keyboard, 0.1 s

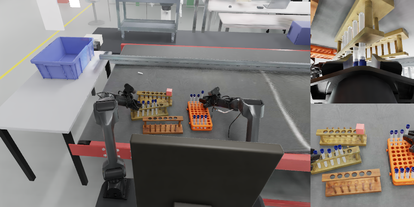R 312 849 1104, -67 33 67, -71 -1 -71, 11. L -104 812 1010, 63 58 52, -64 0 77, 36. Camera 927, 0 63 78, 100 0 0

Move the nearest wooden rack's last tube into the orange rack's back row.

R> f2 x11
